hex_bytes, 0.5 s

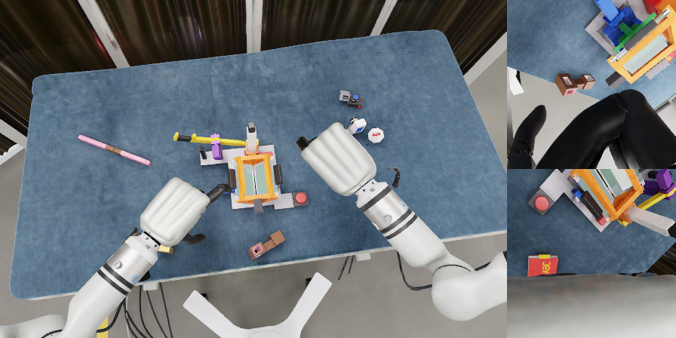R 121 561 253, -22 89 40, -75 -42 51, 25, tips -17 97 108, -35 119 134, -30 86 77, -42 86 60, -61 81 54. L -75 606 139, 62 78 1, 50 -40 77, 94, tips 17 73 133, 32 154 142, 31 83 84, 45 84 67, 61 81 58. Camera 760, 0 93 36, 100 0 0

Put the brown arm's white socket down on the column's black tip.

6065CB76676A8C1A0AB1D8008008008008008008008008008008008008008008006FC7A99C697395A936045800800800800800800800800800800800800800800800
